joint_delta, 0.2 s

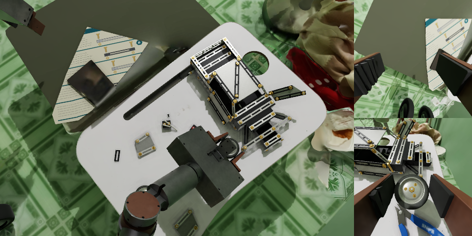R joints -25 95 140 34 29 -34 -69, 734 -61 77, 76 10 -64, 13 -99 0, 47. L joints -114 -107 74 -118 22 121 -25, 455 444 120, 24 -1 -97, 61 -78 16, 72. Camera 570 -114 719, 14 26 -96, 87 -50 -1

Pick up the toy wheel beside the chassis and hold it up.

R501501501500505498494492 L498502498501498500501500
